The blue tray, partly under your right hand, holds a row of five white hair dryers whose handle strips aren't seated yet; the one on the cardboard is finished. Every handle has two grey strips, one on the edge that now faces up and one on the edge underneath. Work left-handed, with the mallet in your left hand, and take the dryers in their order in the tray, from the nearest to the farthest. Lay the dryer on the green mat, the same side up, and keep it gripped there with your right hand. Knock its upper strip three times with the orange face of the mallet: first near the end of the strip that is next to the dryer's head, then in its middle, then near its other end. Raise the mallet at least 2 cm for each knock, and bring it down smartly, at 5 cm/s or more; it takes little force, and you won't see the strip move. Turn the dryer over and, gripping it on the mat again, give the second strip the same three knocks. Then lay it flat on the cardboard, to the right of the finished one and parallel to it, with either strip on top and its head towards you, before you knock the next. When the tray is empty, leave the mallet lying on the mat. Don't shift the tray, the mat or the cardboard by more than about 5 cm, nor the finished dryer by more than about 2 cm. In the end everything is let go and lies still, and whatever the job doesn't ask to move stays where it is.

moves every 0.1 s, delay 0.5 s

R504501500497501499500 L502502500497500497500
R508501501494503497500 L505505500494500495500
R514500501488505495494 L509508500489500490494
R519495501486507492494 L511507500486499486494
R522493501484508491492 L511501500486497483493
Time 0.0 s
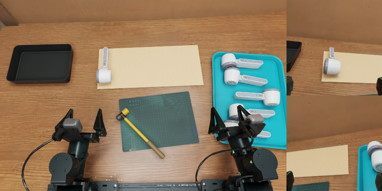C569 R564655303484509598596523514093 L450653301505509600599488496094

R523493502484507491495 L510496500487495481495
R525493502483507491493 L510497500486493481493
R526494501483507491495 L511498499485492482495
R525493500482506492493 L512499499484491483492
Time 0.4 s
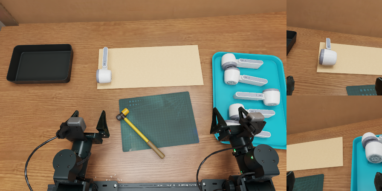C569 R568658303490523597598521505088 L454660301509522597598481495088

R526494500482505493495 L512499499483489484494
R527493500482505494493 L514499499483487486491
R526494499481504494495 L515499499484486488493
R526494499481503495492 L516499498484483490489
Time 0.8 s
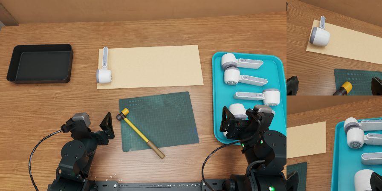C569 R576659303501546589599513492079 L460665299513540591594465502080

R527494499481503496494 L517499498485481492492
R528495498481503498492 L521498497487478496488
R528495496481503499495 L523497497490476498491
R529495495481502500493 L527495497496475501486
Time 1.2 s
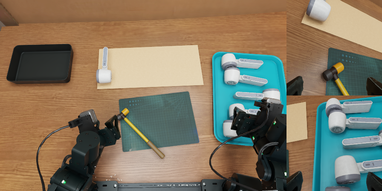C569 R584660301509567574598506482071 L467670297514560579589458516068

R528495496482501501495 L528492498501475503490
R521495499489500499500 L519489503506479500495
R518495499491499500494 L518487505511482499491
R517495496490500501494 L518486503512486500491
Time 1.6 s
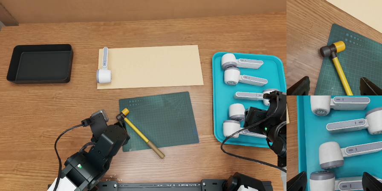C569 R592661299512584553597502476061 L475675292504577563587466536053

R518496497490500501500 L521489502511489502500
R515497498492500501500 L518489503510490500500
R513497498494500500495 L516489504510492499494
R512497498494500500495 L514489504510493499494
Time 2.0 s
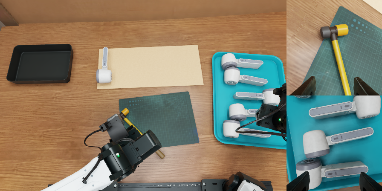C569 R598661297509593536596500473054 L482677288489580559582474551039

R511497498495500500500 L513490504509495500500
R511497498495500500500 L513490504509496500500
R510497498496500500500 L513490504508497500500
R510497499496500500500 L513491504508497500500
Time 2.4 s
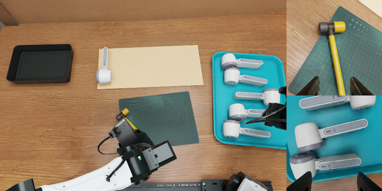C569 R602661296506597525596501472049 L487677286481576562580476555032

R510498499496500500500 L512491504508497500500
R508498499497499500500 L510491504507498500500
R506498499 L508491505506498499500
R505497500 L507491506505499499500
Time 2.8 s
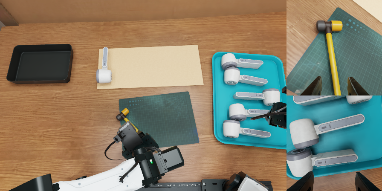C569 R604661295504598520596502471047 L490677285478573565579475556030

R505497501 L506492505504499499500
R505497501 L506492505504499500500
R504499500 L506492505504500500500
R502499499 L505494504503500499500
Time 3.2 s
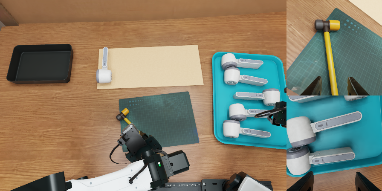C569 R606661294503599517596502471047 L492677285476571566578474556030

L502496503
L502498502
hold
hold
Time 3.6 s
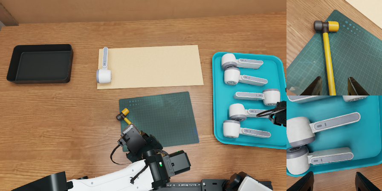C569 R606661295503599517596502472047 L493676285475570568578473557030

hold
hold
R499502500500496498500 L499507501501499498500
R498503500500492496500 L499513503501498495500
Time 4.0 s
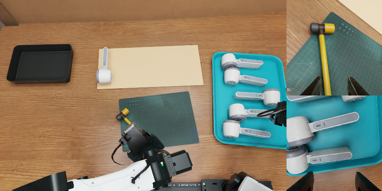C569 R607661294504599516596501472047 L493675286476568569578471556030

R496506499500485493500 L495525505502497493500
R495509498500480491500 L486536504502496493500
R491511496499476490500 L480542505500495498500
R491512496499474489500 L479543505499494502500
R491512495499474489500 L480540505497494508495
R491512495499474489500 L480536505495495511495
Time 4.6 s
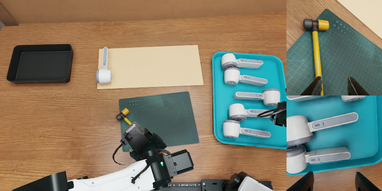C569 R608661295506598517597498476047 L497677288482568571574462555030

R491512495498473489500 L484524503496496509500
R491512495498473489500 L489512501498498505500
R491513495498473489500 L493506499
R491513495498473489500 L495503499
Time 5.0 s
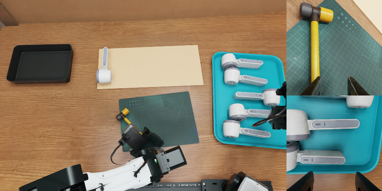C569 R606663295512597520599487499047 L495689291481568571569458559027

R490513495498473489500 L495503499
R490513496498473489500 L495503499
R491513496498473489500 L495503499
R491513496498473489500 L495503499
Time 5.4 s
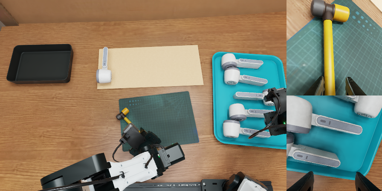C569 R605666294518595524594476524047 L492694291474568569570464562025

R491514495497473489500 L496503498
R490514495497473489500 L496503498
R490514496498473489500 L496503498
R490514496498473489500 L497502498
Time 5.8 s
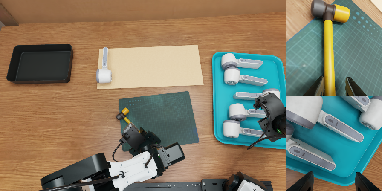C569 R603668294523593529582466547047 L492694292474568569570464562025

R490515496498473489500 L499501499
R489515496497473490500
R490513497497479493500
R490512498498480493500
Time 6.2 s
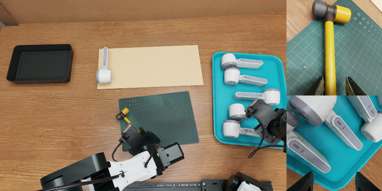C569 R602670293525590535563457565047 L491694292473568568570465562025

R489513499499478493500
R489513498499482495500
R488513498498481495500
R488513498499480495500
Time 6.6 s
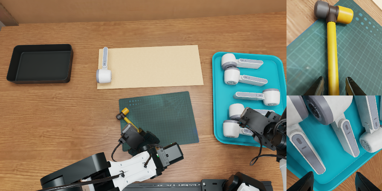C569 R601672292527588540541452578047 L491694291473568568570465562025

R489512499499484497500
R490510499499489499500
R491509500500493501500
R492509499500496502500
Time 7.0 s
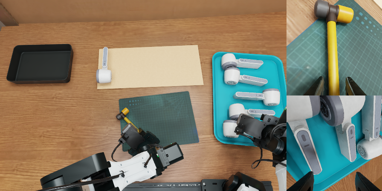C569 R600674292528586543524450583047 L491694291473568568570465562025

R492509499500497502500
R492509499500497502500
R494507499500498502500
R495503500
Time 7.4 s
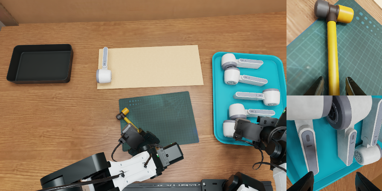C569 R599674292527585546512450586047 L491694291473568568570465562025

R497501501
hold
hold
hold
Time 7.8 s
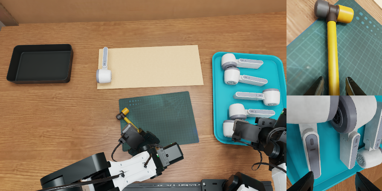C569 R598677291525585546511451586047 L491694291473568568570465562025

hold
hold
L500504500499500501495
L500508500498500503495
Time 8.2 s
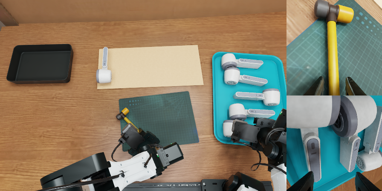C569 R597677292524585546511450586047 L491694291473568568570465562025

L500508500498500503500
L502505500
L503502500
L504501501
L504501501
L504501501500500500480
L504501501500500500480
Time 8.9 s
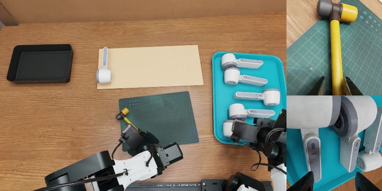C569 R597677292524585546511450586047 L490696291471568567571468563021

L503502500500500499488
L502502499500500499488
L500502499499500500488
R499506499496500502500 L501492499501500496490
R498512499492499504500 L501483499503500492490
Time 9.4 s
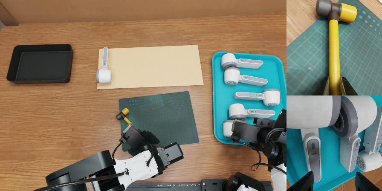C569 R597677292524585546511450586047 L490696291472568567571468563013

R497520499486499506500 L502475499505500488490
R496524500482498508500 L500469500507500485490
R497521502483499508500 L498468502508500486490
R500514505487500506500 L497471502508499489490
R501510505490500504500 L497475502508499491490
R501505505493500503500 L495480502507499494490
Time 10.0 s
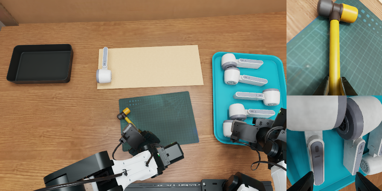C569 R596681291520590539512458590047 L492694291476570567569464563013

R502504505494500503500 L494483501506499495490
R503502506496500502500 L494484502506499496490
R503502506496500502500 L494485501506499496490
R502502505496500502500 L494486501506499496490
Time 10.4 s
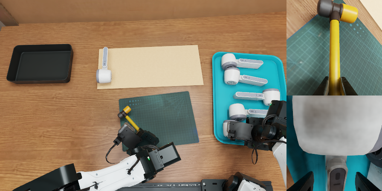C569 R595691290512597520513478597047 L493686291485570570563452561013

R503503506496500502500 L494486501506499496490
R503503506496500502500 L494485502506499496490
R503500506497500501500 L494487502505499497490
R503497506 L494490502505499498490
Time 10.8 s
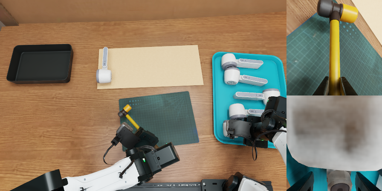C569 R595694290509599513514486598047 L493683291489569572561447560013

R503495506 L494492501504499500490
R503495505 L494493501504499500490
R503495505 L494493502504499500490
R503495505 L495492502504499499490
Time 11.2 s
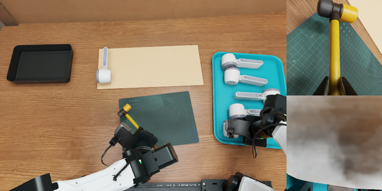C569 R595697290506600508514491599047 L493681291492568573558444559013

R502497504 L495493502504499500490
R501499502 L495495502503499501490
L496497502503499501490
L498498501
hold
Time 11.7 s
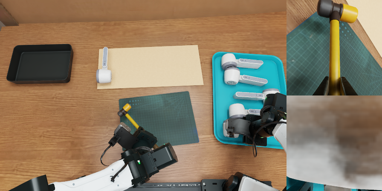C569 R595696291506599508514491599047 L492680291492568573558443558013

hold
hold
hold
hold
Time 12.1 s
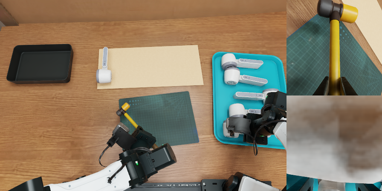C569 R595696291506599508514491599047 L491679291491565575558442557013

R500500500500500500460
R500500500500500500460
R500500500500500500476
R500500500500500500480
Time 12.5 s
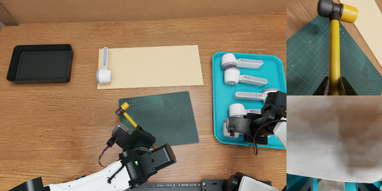C569 R595696291506599508514491599047 L491679292491565576558442557013

R500499500500500500480
R500499500500500500480
R500495501503500499490 L500496502497504502490
R501489501506500498490 L500491505494509505490
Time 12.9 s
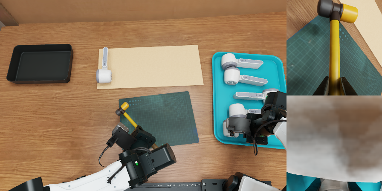C569 R595696291506600508514492599021 L491679292491565576558442557013

R501479502513500495490 L501486508490516508490
R500471500518500493490 L504482510488521510490
R498469497520500492490 L510479511487525510490
R497471495519501492490 L515477512487527509490
R493477495515505495490 L515481513489529508490
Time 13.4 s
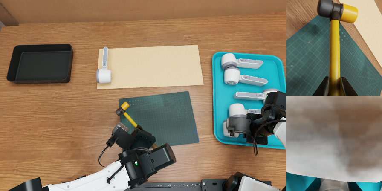C569 R595695291507599509514490598021 L490678292492565575559442557013

R489483495511510497490 L515485513491531507490
R483491497505517501490 L515489513494533506490
R481496497501524503490 L517490514496534504490
R482497499500530505490 L518490515498535503490
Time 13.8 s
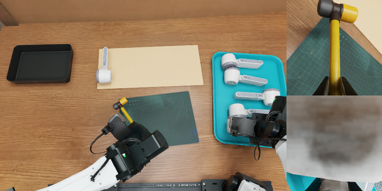C569 R596682293517593533512465593021 L487673295494574568574457553013

R485491504503534504490 L516491514499535503490
R486490507504536504490 L515493514501535503490
R485492507505536504490 L515494513504535503490
R484493507505536504490 L513497512507535503490
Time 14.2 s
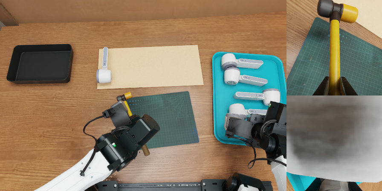C569 R589677292519591538517459589021 L487672300503579561588468536013

R483494507505536504490 L510502510508535504490
R482495508505536504490 L507506507508534505490
R482495508506536505490 L508506507508534505490
R481496508506535505490 L508502507510534505490
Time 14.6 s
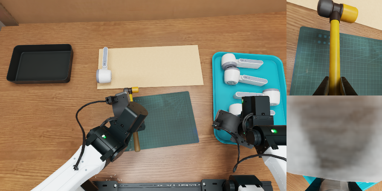C569 R581677293524593527542465583021 L488671305516579559596473511013

R480496508505534505490 L509500506511533505490
R478497508505533505490 L508497505513532506490
R477497507505533505490 L507494504514531506490
R475498506504533506490 L505491505516530506490
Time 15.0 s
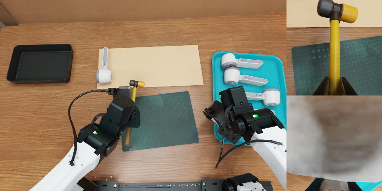C569 R573676294527594518567468567021 L486672310527574561596479484013

R475499506503533507490 L505488505517529506490
R474499506503532508490 L506486504518529505490
R473499505503532508490 L506484504519529505490
R472499504502531507490 L505485503520529506490
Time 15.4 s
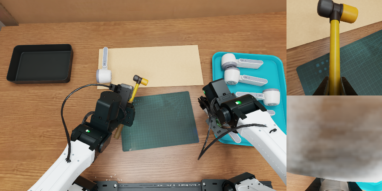C569 R566676296529595511584470545021 L484671314536569563591490459013

R472500504501531507490 L505486502521528506490
R472501504501531507490 L505490499521527507490
R472501504501531507490 L504492498521526508490
R469505503501530508490 L503494497522525508490
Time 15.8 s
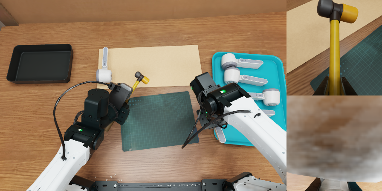C569 R558676297525597503595474518021 L481669318542562566581506442013

R467509504501530508490 L503494497522524508490
R464515504502529509490 L503496496521524509490
R461518506503528509490 L503497496521524509490
R460520506502527509490 L502496496522523509490
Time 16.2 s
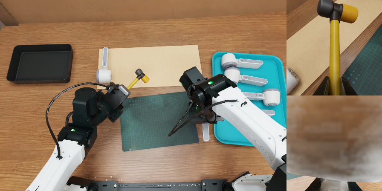C569 R549676299520598497597480490021 L478666320549554569568527431013

R460520505501527509490 L502495494522523509490
R464523505500525508490 L503495491522522510490
R470523504499522506490 L503494490522521510490
R480517502498516503490 L506494490516518507490
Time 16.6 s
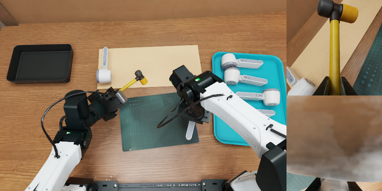C569 R539680300511599494593487465021 L474665322553544572553549431013

R488516501497511501490 L505494490516517507490
R491516502497508499490 L504493491517516507490
R493516503497505499490 L504495491515515506490
R495510502498503500490 L504495490516516507490
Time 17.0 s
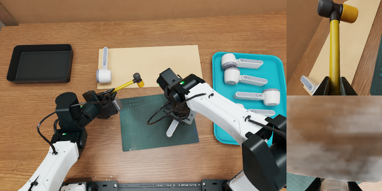C569 R527688302502600493583494444021 L470664322557536574537569438013

R496504502 L502494490519516508490
R496500504 L504494490515514506490
R497500504 L505496489513515506490
R497500503 L505495490514515506490
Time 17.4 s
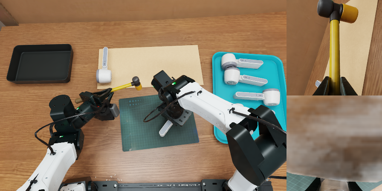C569 R525694302504599488577490438021 L468663322559531575525581447013

R497500503 L503494490516514506490
R498500502 L503495489516515506490
L503496488515515507490
L505497489511514504490
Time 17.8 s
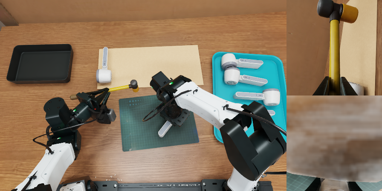C569 R525695302504599487577489437021 L466662321561526575513590458013

L508496490508512502490
L510497491505511499490
L509497491503509498490
L509499492502509498490
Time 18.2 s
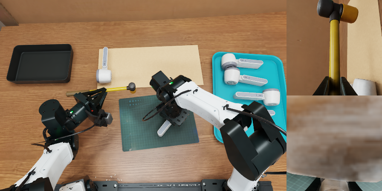C569 R524695302502599488577490437021 L463661321563521575503596471013

L508499492501508498490
L508498493501507498490
L506497494501506498490
L505498496501504498490
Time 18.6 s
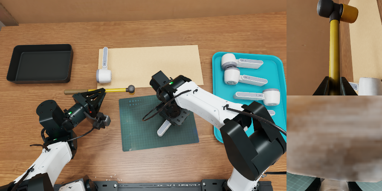C569 R524695302502599488577490436021 L463660320565519574498597477013

L503499497
L501501498
hold
hold
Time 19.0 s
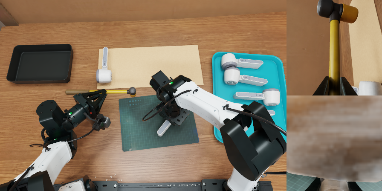C569 R524695302502599488577490436021 L465660319568518571498597478013

hold
R500500500500500500540
R500500500500500500540
R500500500500500500540
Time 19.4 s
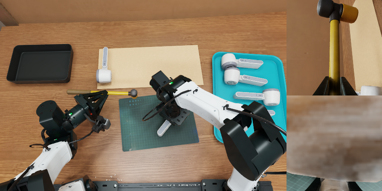C569 R524695302502599488577490436021 L465660318571516569498598479013

R500500500500500500524
R500500500500500500517
R500500500500500500506
hold
